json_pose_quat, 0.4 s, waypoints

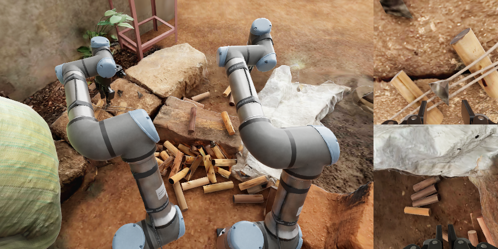R 744 -332 348, 25 -14 -96, -79 55 -28, 11. L 664 409 235, -17 16 -97, -70 -71 1, 46. Camera -103 31 1100, 57 -4 -82, -3 -100 3
{"right": {"position": [0.744, -0.332, 0.348], "rotation": [0.079, -0.460, 0.876, -0.121], "gripper": 0.011}, "left": {"position": [0.664, 0.409, 0.235], "rotation": [0.041, -0.919, 0.377, 0.110], "gripper": 0.046}}

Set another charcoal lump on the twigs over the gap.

{"right": {"rotation": [0.079, -0.459, 0.877, -0.121], "gripper": 0.010}, "left": {"position": [0.716, 0.348, 0.216], "rotation": [0.041, -0.982, 0.174, 0.054], "gripper": 0.047}}
